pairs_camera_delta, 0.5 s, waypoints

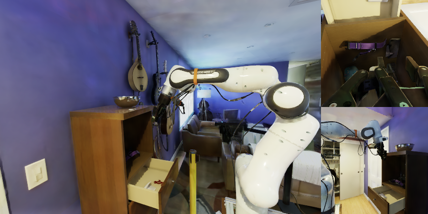R -37 79 783, -44 89 12, -37 -5 -93, 37. Camera 702, -4 -99 -12

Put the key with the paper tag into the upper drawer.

position x=-46 y=-105 z=+2 rotation rx=-4.3 ry=-7.4 rz=+2.2 grip=-6
